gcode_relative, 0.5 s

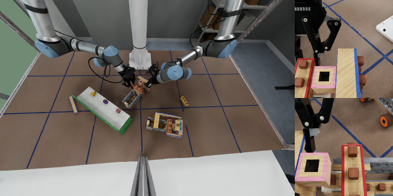R 440 -64 149, 31 40 -86, 79 -61 1, 32. L 428 54 182, -35 -46 -81, -79 61 0, 44. Camera 857 1 809, -41 7 -91, 6 100 5

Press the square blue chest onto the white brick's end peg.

T1 G91 G1 X0.0 Y0.0 Z0.0 A0.0 B0.0 C0.0 S0.4
T2 G91 G1 X2.2 Y-1.7 Z-1.1 A0.0 B0.0 C0.0 S4.3
